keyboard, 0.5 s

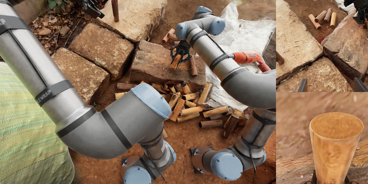R 294 789 442, -30 75 -58, 89 0 -46, 34. L -127 469 498, 51 82 26, 44 0 -90, 67. Camera 924, 7 95 30, 100 -7 0

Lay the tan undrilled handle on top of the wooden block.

R> d1 f5 s1 x34 L> x1
